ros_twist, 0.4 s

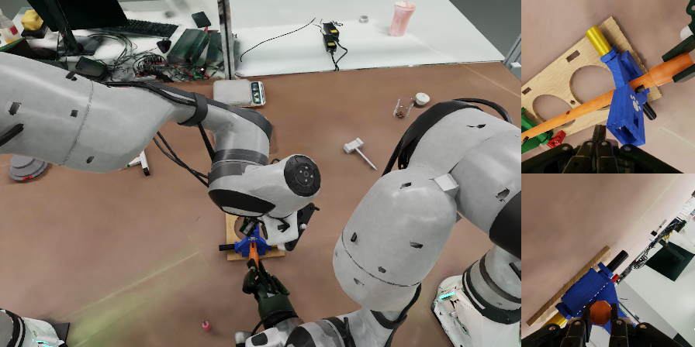R 129 -16 66, 93 26 -28, 1 71 70, 22. L 231 -12 127, 34 25 -91, -80 58 -14, 1. Camera -202 3 857, 62 -6 -79, -10 -99 0

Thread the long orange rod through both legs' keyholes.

right_twist: {linear: {x: 0.002, y: -0.005, z: -0.001}, angular: {x: 0.01, y: 0.00, z: 0.04}}
right_gripper: {position: 0.000}
left_twist: {linear: {x: 0.000, y: 0.000, z: 0.000}, angular: {x: 0.00, y: 0.00, z: 0.00}}
left_gripper: {position: 0.000}
